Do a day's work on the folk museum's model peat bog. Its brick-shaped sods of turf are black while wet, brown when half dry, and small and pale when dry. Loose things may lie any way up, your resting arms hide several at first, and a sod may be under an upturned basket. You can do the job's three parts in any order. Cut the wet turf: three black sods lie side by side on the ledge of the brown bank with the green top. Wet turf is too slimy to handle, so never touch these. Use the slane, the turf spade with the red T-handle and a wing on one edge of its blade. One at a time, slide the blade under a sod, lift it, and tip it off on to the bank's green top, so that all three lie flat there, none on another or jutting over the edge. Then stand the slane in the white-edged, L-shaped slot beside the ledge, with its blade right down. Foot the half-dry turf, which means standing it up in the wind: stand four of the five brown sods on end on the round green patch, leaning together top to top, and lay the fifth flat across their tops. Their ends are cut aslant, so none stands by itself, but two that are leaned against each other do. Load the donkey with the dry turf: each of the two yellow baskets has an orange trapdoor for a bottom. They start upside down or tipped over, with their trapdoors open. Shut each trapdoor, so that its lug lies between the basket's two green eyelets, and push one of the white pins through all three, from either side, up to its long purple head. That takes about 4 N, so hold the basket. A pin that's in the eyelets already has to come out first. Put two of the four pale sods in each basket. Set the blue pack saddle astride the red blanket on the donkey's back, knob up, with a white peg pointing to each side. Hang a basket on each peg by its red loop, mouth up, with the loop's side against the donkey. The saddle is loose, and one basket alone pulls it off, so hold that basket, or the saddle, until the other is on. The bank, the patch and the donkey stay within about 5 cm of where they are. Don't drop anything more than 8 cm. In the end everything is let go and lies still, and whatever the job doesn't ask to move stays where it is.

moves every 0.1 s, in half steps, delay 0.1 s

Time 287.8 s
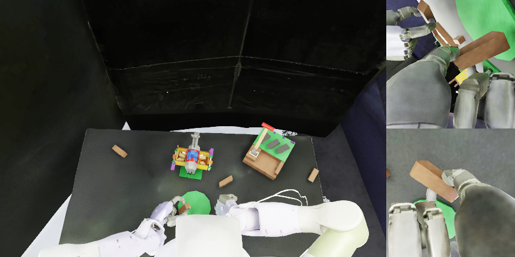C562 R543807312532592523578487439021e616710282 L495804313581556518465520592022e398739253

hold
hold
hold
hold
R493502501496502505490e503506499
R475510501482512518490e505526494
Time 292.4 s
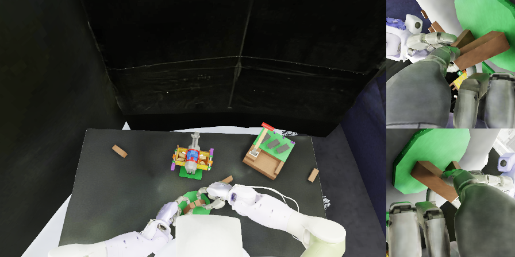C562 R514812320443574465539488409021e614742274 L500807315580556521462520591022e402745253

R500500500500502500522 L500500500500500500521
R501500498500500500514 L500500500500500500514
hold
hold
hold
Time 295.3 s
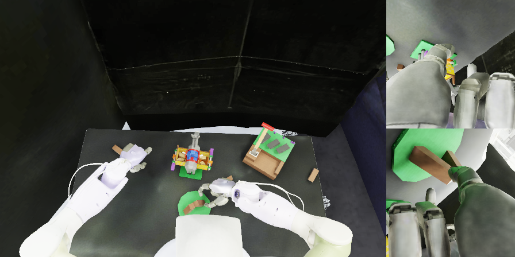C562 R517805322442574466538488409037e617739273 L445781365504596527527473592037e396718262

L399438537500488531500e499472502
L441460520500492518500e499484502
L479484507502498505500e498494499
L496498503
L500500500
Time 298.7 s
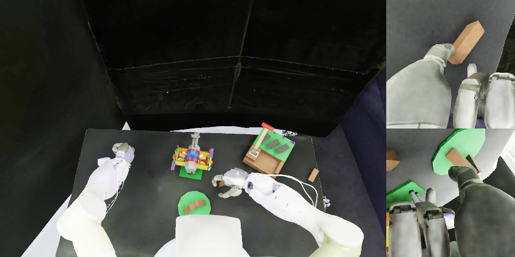C562 R537802335453585477541498409037e621730271 L415812382446570547556488582037e419718287

R685438577530498470500e536436462
R685434560527502473500e533444456
R673436538520502477500e530456452
R646444520516502481500e524468456
R609460509512502486500e517480466
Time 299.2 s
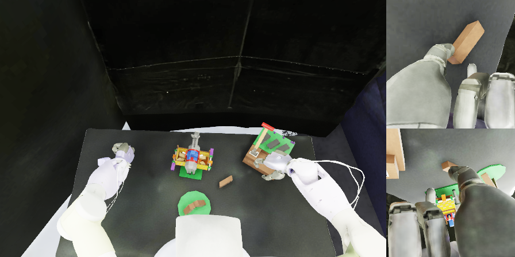C562 R583787351476597498543509410037e630716262 L415812382446570547556488582037e419718287

R564474505506502492500e509490478
R524490501e504496491
R504498500
hold
hold
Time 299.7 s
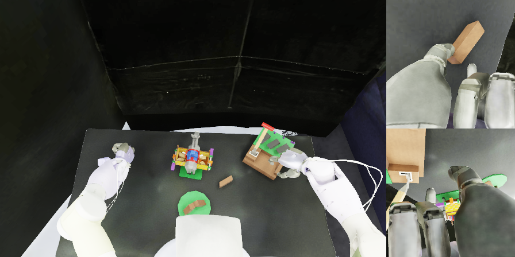C562 R595782351481598502543510410037e632713258 L415812382446570547556488582037e419718287

hold
R514512503503500495500e499500502
R552542512506500483500e495502511
R598576519510500471500e491506522
R630596513513496460500e489510528
R647596501512486453500e485510531
R649580491509480451500e484512532
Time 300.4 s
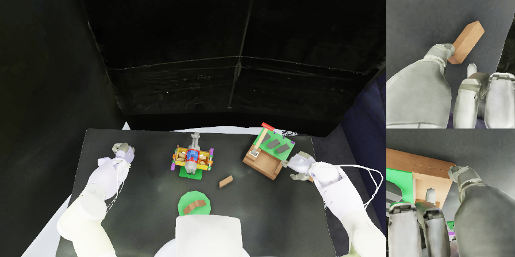C562 R619799354506599511548507412037e630714262 L415812382446570547556488582037e419718287

R632560485506476456500e484512528
R601538485502476465500e487512522
R557520488500484478500e491506513
R520508496500494491500e497502505
hold
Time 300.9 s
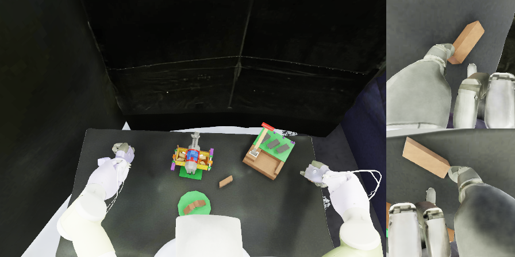C562 R645811351533593518562493422037e626717268 L415812382446570547556488582037e419718287

hold
hold
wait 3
R504506502 L496504505
R507510504 L491508509
R507512504 L492510507
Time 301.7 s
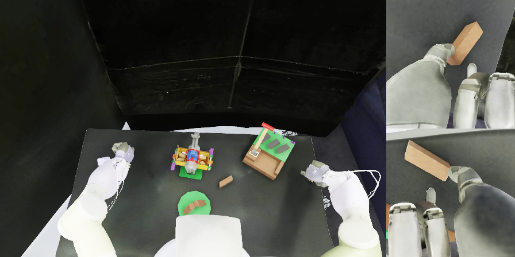C562 R646811351534592518562492422037e626718269 L414812383446570547556488582037e420718287

R505510503 L495508506498502499500
R504510502 L495508506
R503510504 L494510504
R503510504 L495510502
R502510501 L496508505
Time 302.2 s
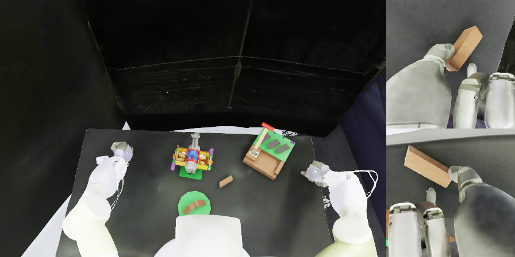C562 R648814352534592518562492422037e624720271 L412814385447570547557488581037e422722288

R502508501e490502515 L496508505
R501506503e488500514 L497508501
R500502504 L497506501
R502504501 L497504501
R502506501 L497506501
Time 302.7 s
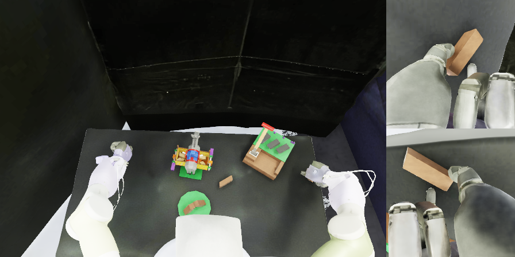C562 R648816352534592518562492422037e622721273 L411816386447570547557488581037e423725288

R501508503 L496506503
R501508503 L498506504
R502506501 L496506503
R502506501 L497508501
R501508503 L497508501
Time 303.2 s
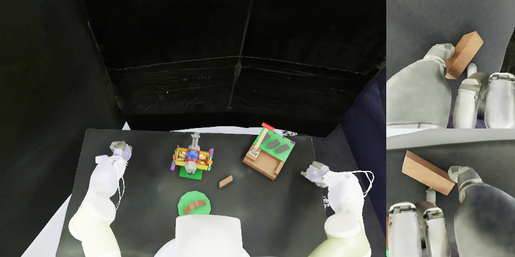C562 R649818353534592518562492422037e621723274 L410817387447570547557488581037e424727288

R501508503 L496506503
R500504500 L497504501
hold
hold
hold
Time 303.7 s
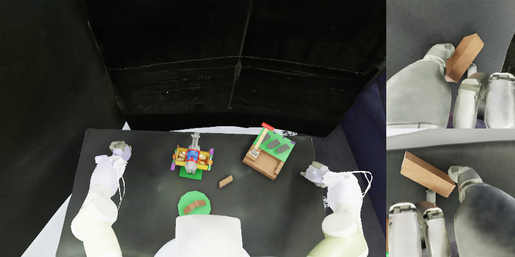C562 R649819353534592518562492422037e620725275 L409818387447570547557488581037e425729288

hold
R502500501500500500468 L500502500500500500468
R500500500500500500468 L500500500500500500468
R497500501499500502486 L500500500500500500489
R500500500500500500486 L500500500500500500489
R500502500500500500486 L500500500500500500489
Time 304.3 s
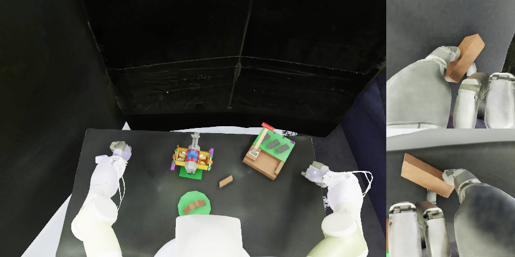C562 R649819353534592518562492422023e620725275 L410818387447570547557488581021e425729288

R500488500 L500488500
R500476500 L500476500
R504470502 L496468503
R502470501 L496470503
R502470501 L496470503
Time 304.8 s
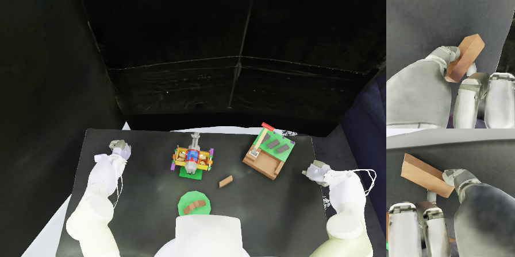C562 R649814353534593518562492422023e622721274 L410814387447571547557488581021e423724288

R502470501 L497470501
R502470501 L497468501
R502474501 L497472501
R502486501 L499486502
R502496501 L499496502
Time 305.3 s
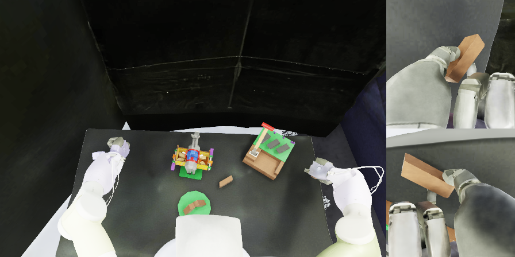C562 R649807353534592518562492422023e625716271 L410807387447571547557488581021e420717288

hold
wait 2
L504494495496500498490e496490498
L516482481487504491490e487466496
L531464464478508482490e477440489
L548446443470512474490e469420478
